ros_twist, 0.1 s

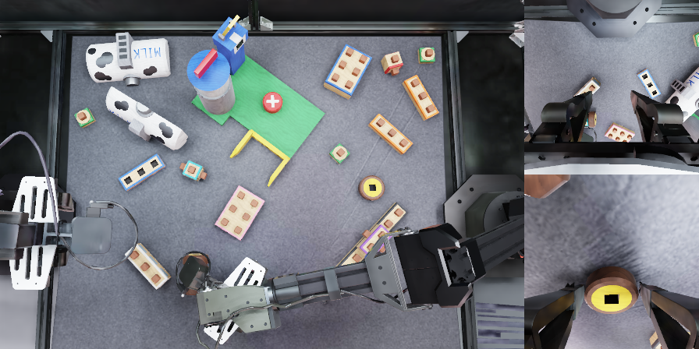R -147 9 17, -11 -26 -96, 87 -50 4, 53. L -7 305 192, 0 -1 -100, 100 -1 0, 53. Camera 2 -9 844, 12 0 -99, 0 -100 0

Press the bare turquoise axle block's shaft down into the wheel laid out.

right_twist: {linear: {x: 0.056, y: 0.001, z: 0.192}, angular: {x: 0.20, y: -0.09, z: -0.02}}
right_gripper: {position: 0.054}
left_twist: {linear: {x: 0.000, y: 0.000, z: 0.000}, angular: {x: 0.00, y: 0.00, z: 0.00}}
left_gripper: {position: 0.054}
